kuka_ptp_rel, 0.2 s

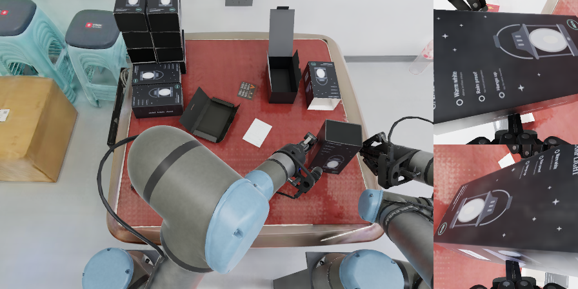R joints -102 -73 -155 -4 122 -112, 352 -361 163, 61 44 -65, 65 18 74, 0. L joints -132 -120 -129 46 87 92, 377 -237 160, 63 -67 -38, -26 28 -92, 0. Camera -49 54 928, 47 0 -88, 1 -100 0

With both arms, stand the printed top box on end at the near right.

R: PTP_REL {A1 -6.33, A2 -5.07, A3 0.08, A4 1.15, A5 3.55, A6 -6.49}
R: GRIP(0.0)
L: PTP_REL {A1 -3.37, A2 -3.98, A3 2.97, A4 1.05, A5 3.11, A6 -1.24}
L: GRIP(0.3)
